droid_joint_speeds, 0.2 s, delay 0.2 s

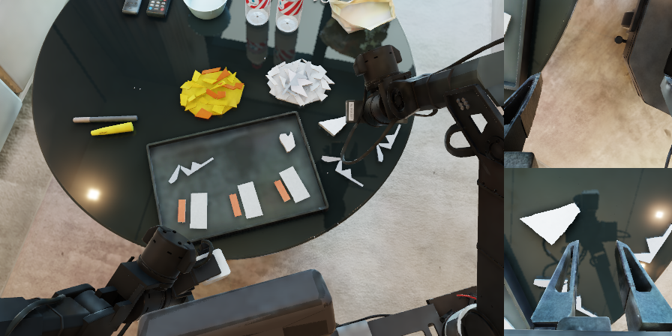R joints 4 123 -67 4 -9 18, 422 -323 79, 36 -11 -93, -28 -96 0, 29. L joints -49 102 -29 -8 -2 29, 174 91 102, 7 -34 -94, -98 -20 0, 99. Camera 103 6 819, 34 -9 -94, -25 -97 0

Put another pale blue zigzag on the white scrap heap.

[-0.10, -0.07, 0.27, -0.05, 0.09, -0.12, 0.67, 0.00, 0.00, 0.00, 0.00, 0.00, 0.00, 0.00]
